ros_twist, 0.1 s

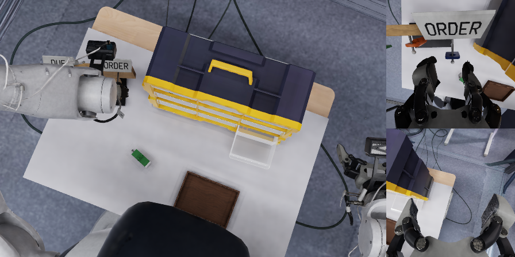R 459 -337 321, 80 23 -56, 28 -96 0, 120. L 395 291 196, 27 8 -96, 30 -95 0, 44. Camera 204 -8 1376, 14 5 -99, 36 -93 0

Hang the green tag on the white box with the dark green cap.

right_twist: {linear: {x: 0.000, y: 0.000, z: 0.000}, angular: {x: 0.00, y: 0.00, z: 0.00}}
right_gripper: {position: 0.120}
left_twist: {linear: {x: -0.031, y: 0.088, z: 0.030}, angular: {x: 0.02, y: -0.07, z: 0.02}}
left_gripper: {position: 0.045}
